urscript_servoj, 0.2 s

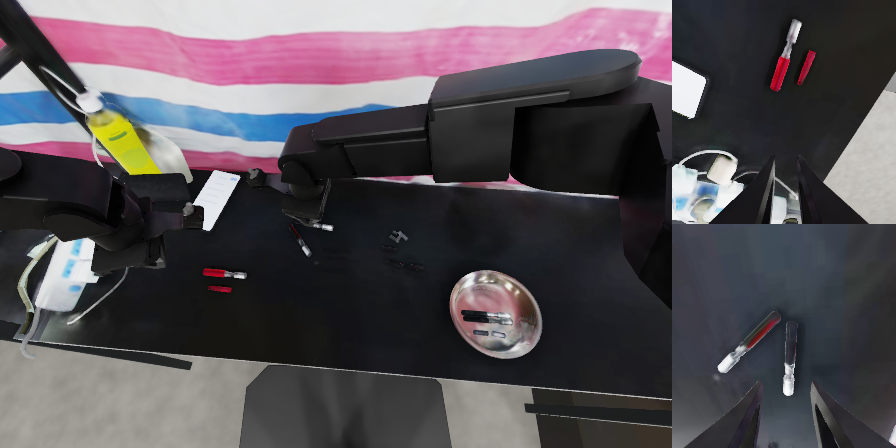R joints -68 2 105 -69 -72 4 68, 529 70 53, 0 1 -100, 98 -22 0, 37. L joints 72 -66 -106 111 58 -23 -61, 409 302 121, 0 0 -100, -97 -23 0, 17. Torso joints 60. Base. Camera 219 23 556, 50 0 -87, -1 -100 0
servoj([-1.1799, 0.0379, 1.8319, -1.2103, -1.2521, 0.0638, 1.1845]) # right
rq_move(161) # right
servoj([1.2635, -1.1550, -1.8489, 1.9453, 1.0083, -0.4021, -1.0655]) # left
rq_move(212) # left
set_torso([0.060])
set_base([0.000, 0.000, 0.0000])

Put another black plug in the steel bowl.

servoj([-1.1825, 0.0365, 1.8329, -1.2064, -1.2521, 0.0638, 1.1845]) # right
rq_move(160) # right
rq_move(211) # left
set_base([0.000, 0.000, 0.0004])
